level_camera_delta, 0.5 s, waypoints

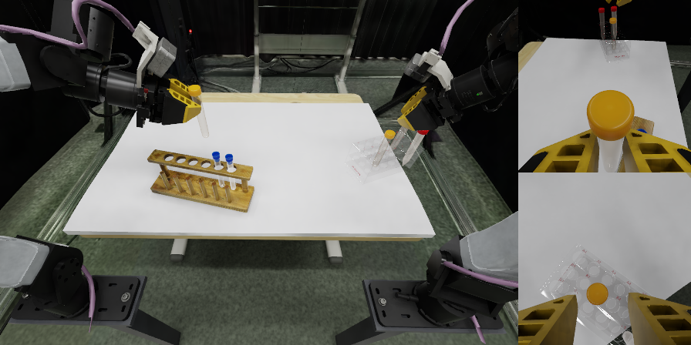R 308 301 421, -53 76 37, 52 -5 85, 34. L -120 243 375, 91 38 16, 16 3 -99, 15. Camera 466, -1 75 66, 100 1 0

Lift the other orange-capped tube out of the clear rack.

R501514496496499504501 L492508485495503499495
